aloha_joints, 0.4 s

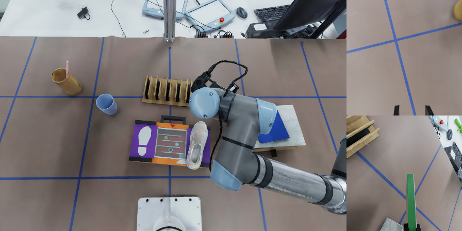R joints 29 -52 109 -124 73 27, 497 -238 199, 42 -49 -77, 49 -59 64, 13. L joints -89 -79 -102 -98 -138 7, 437 797 240, 8 -4 -100, -26 -97 2, 42. Camera 191 -3 820, 35 -2 -94, -2 -100 2
[-1.555, -1.376, -1.785, -1.713, -2.413, 0.122, 0.48, 0.501, -0.903, 1.895, -2.172, 1.281, 0.475, 0.14]

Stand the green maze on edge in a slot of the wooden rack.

[-1.555, -1.376, -1.785, -1.713, -2.413, 0.122, 0.47, 0.595, -0.837, 1.733, -1.753, 1.463, 1.027, 0.00]
